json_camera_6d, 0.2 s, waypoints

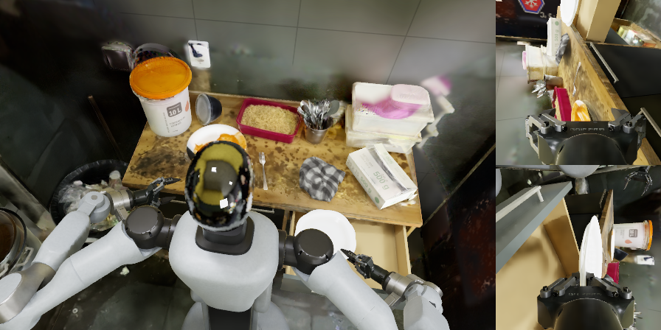R 340 311 1228, -64 -35 69, -24 -76 -61, 10. L -258 88 1270, 80 -16 58, -32 70 63, 99. Camera 1205, 0 -59 -81
{"right": {"position": [0.340, 0.311, 1.228], "rotation": [-0.733, 0.550, -0.401, -0.237, -0.758, -0.607], "gripper": 0.010}, "left": {"position": [-0.258, 0.088, 1.270], "rotation": [0.509, 0.692, -0.511, -0.319, 0.704, 0.635], "gripper": 0.099}}

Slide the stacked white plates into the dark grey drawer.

{"right": {"position": [0.346, 0.319, 1.237], "rotation": [-0.702, 0.578, -0.415, -0.264, -0.753, -0.602], "gripper": 0.000}, "left": {"position": [-0.259, 0.089, 1.269], "rotation": [0.510, 0.692, -0.511, -0.323, 0.704, 0.632], "gripper": 0.100}}
